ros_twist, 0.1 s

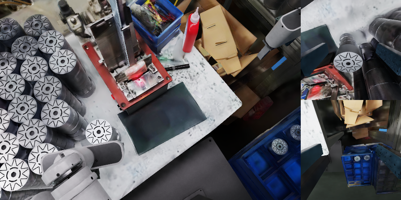R 411 -427 169, 0 1 -100, -3 -100 -1, 94. L 393 203 186, 17 -3 -98, 31 95 3, 88. Camera 269 106 863, 26 -15 -96, -49 -87 0

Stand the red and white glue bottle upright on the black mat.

right_twist: {linear: {x: 0.000, y: 0.000, z: 0.000}, angular: {x: 0.00, y: 0.00, z: 0.00}}
right_gripper: {position: 0.094}
left_twist: {linear: {x: -0.164, y: 0.156, z: 0.028}, angular: {x: 0.44, y: 0.27, z: -0.06}}
left_gripper: {position: 0.087}
